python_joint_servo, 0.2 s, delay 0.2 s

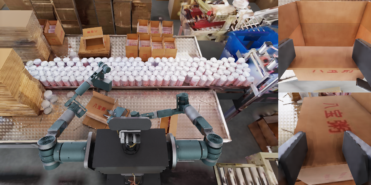R joints -31 98 -9 -85 1 40 68, 364 202 165, 46 79 -41, 87 -50 0, 40. L joints -143 -91 137 -66 -43 119 -22, 531 248 197, -24 10 -97, -41 -91 0, 68. Camera -179 -14 1314, 54 -3 -84, -2 -100 2
right.servo_j([-0.537, 1.715, -0.149, -1.492, 0.021, 0.705, 1.194])
right.gripper.move(0.040)
left.servo_j([-2.502, -1.582, 2.393, -1.148, -0.752, 2.079, -0.388])
left.gripper.move(0.068)

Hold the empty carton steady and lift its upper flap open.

right.servo_j([-0.528, 1.722, -0.152, -1.489, 0.054, 0.720, 1.187])
left.servo_j([-2.448, -1.535, 2.378, -1.290, -0.772, 2.138, -0.440])
left.gripper.move(0.067)
